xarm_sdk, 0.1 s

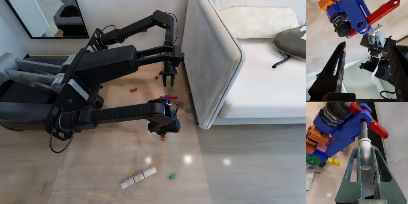R 352 -106 215, 19 96 -19, 71 0 71, 13. L 357 32 267, 5 -70 -71, 80 -40 45, 50. Camera 287 -663 980, -2 61 -79, 100 5 1
right.set_servo_cartesian([351.8, -106.3, 214.9, 104.8, -43.1, 158.7])
right.set_gripper_position(108)
left.set_servo_cartesian([357.2, 32.5, 267.0, 147.6, 33.0, 44.3])
left.set_gripper_position(421)

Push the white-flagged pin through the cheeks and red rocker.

right.set_servo_cartesian([351.2, -101.2, 213.9, 104.8, -43.3, 158.8])
right.set_gripper_position(0)
left.set_servo_cartesian([357.0, 32.5, 267.0, 147.7, 33.0, 44.4])
left.set_gripper_position(417)
